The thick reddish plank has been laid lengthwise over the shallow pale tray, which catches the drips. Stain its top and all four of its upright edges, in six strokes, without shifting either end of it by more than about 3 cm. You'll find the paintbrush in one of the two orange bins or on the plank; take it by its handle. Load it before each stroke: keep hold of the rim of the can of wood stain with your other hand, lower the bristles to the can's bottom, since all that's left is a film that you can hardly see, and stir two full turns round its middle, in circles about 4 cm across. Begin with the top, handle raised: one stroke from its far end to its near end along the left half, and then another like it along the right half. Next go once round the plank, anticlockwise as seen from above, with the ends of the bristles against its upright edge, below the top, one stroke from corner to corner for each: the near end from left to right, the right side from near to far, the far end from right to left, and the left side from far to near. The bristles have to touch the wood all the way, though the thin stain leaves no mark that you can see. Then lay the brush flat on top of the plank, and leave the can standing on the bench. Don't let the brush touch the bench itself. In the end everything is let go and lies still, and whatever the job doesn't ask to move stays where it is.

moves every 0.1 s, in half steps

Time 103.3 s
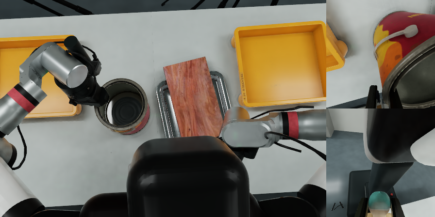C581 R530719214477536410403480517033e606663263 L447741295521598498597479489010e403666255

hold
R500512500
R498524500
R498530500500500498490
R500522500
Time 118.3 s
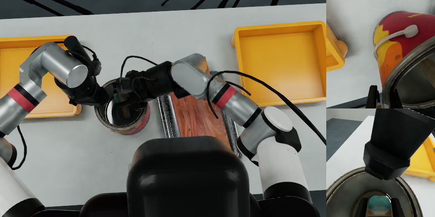C581 R463736296411539479476498597033e564690265 L447741295521598498597479489010e403666255

R489498489495500510490
R493502484495500510490
R498502476495500508490
R500502472
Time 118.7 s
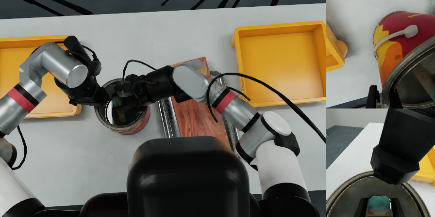C581 R462736293408533478477500597033e564692263 L447741295521598498597479489010e403666255

R504500472498500500490
R510502471498500496490
R514502475499500492490
R515500481501498492490
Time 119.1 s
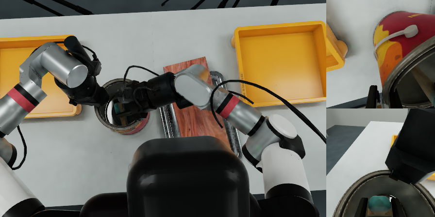C581 R464736288409536478477502597033e568693262 L447741295521598498597479489010e403666255

R515500491503498490490
R514502497503498488490
R510500507505498488490
R507500516505498490490
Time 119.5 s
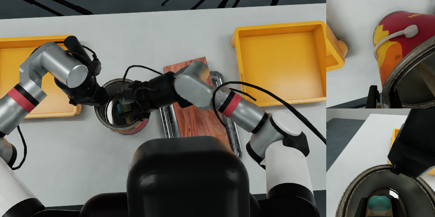C581 R467736289412543478477502597033e570691263 L447741295521598498597479489010e403666255

R503500522505498492490
R500502526504500494490
R492500526504500500490
R490500523
